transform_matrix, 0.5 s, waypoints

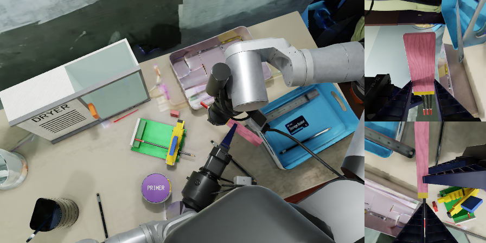R 312 -222 171, -1 0 -100, -36 93 0, 5. L 255 -234 158, 43 -90 0, 0 0 -100, 40. Camera 172 -11 982, 21 -13 -97, -53 -85 0
right matrix: -0.933 -0.360 -0.012 0.312 -0.360 0.933 -0.003 -0.222 0.013 0.002 -1.000 0.171; gripper: 0.005
left matrix: -0.901 0.002 0.433 0.255 -0.433 0.001 -0.901 -0.234 -0.002 -1.000 0.000 0.158; gripper: 0.040

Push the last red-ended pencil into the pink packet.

right matrix: -0.935 -0.354 -0.025 0.309 -0.354 0.935 -0.010 -0.222 0.027 0.000 -1.000 0.171; gripper: 0.020
left matrix: -0.901 -0.001 0.434 0.258 -0.434 0.000 -0.901 -0.233 0.001 -1.000 0.000 0.158; gripper: 0.000
